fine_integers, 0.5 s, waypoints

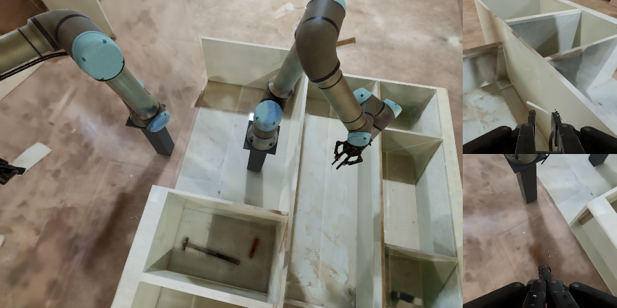R 465 -477 790, -23 13 -97, 50 87 0, 0. L 110 645 546, 64 -42 -64, -53 -85 2, 21. Camera 574 270 1586, -37 -8 -93, -21 98 0
46459,-47701,78969,-7412,-27865,-945,5,10986,64549,54589,25386,-7196,11807,2088

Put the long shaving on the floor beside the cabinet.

46463,-47688,78951,-7407,-27859,-936,13,-4946,61293,66721,28345,-351,12359,18
